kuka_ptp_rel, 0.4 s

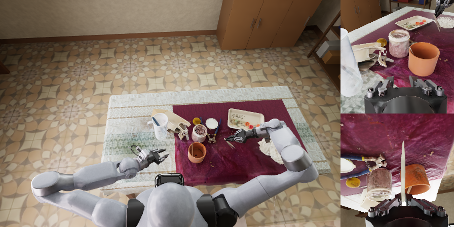R joints -98 -33 21 76 -87 -28 74, 421 -382 163, 11 79 -61, -97 21 10, 8. L joints -33 -21 83 -140 -85 20 -21, 368 2 148, 47 -67 -57, -82 -57 0, 35. Camera -97 5 1281, 55 -3 -83, -7 -100 0

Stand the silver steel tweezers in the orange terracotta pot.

R: PTP_REL {A1 -2.77, A2 10.48, A3 11.05, A4 4.21, A5 3.34, A6 -3.10, A7 7.65}
R: GRIP(0.0)
L: GRIP(35.8)
